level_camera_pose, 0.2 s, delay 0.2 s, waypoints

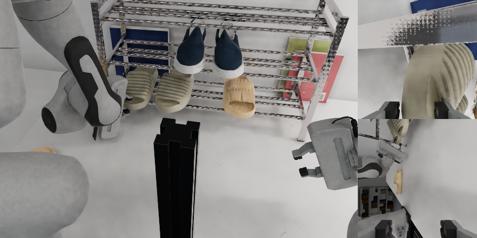R 279 533 483, -89 45 8, 45 89 -3, 51. L -167 615 813, 58 37 72, 23 -93 29, 37. Camera 704, 0 64 77, 100 0 0
R570633371411545508545589497051 L458654453558537572523407529037

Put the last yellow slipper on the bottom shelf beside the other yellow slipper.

R570634371411545507545589497052 L451651443557537573523407529076
